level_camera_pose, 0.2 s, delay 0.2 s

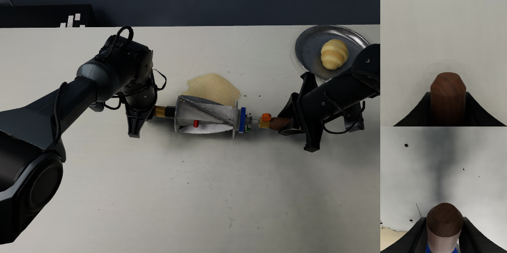R 199 586 338, -41 91 9, -12 5 -99, 28. L -99 607 384, 1 98 18, 13 -18 98, 27. Camera 640, 0 87 49, 100 0 0
R550646334459591509488505401028 L475652346501598518513482598027

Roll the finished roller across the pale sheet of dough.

R550648335458590510487505401000 L475652347500598519515481597000
